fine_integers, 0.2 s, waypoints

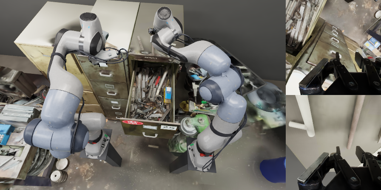R 667 4 1558, 58 6 -81, -9 100 1, 42. L 342 329 1563, 13 8 -99, -53 85 0, 42. Camera -289 12 2278, 51 5 -86, 10 -99 0
66661,384,155825,-1148,25170,512,4154,34154,32918,156311,-8188,28828,601,4220

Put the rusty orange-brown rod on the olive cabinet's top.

62967,-2318,156572,-1304,25585,416,4161,34152,32912,156311,-8184,28829,598,4185
